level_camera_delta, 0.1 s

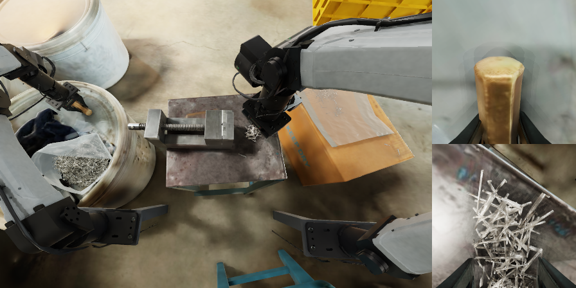R 113 427 188, 2 100 1, 61 0 -79, 48. L -570 576 344, 1 100 -2, 54 1 84, 26. Camera 445, -2 95 30, 100 2 0

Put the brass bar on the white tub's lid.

R498497497499500502458 L497496502501501501474
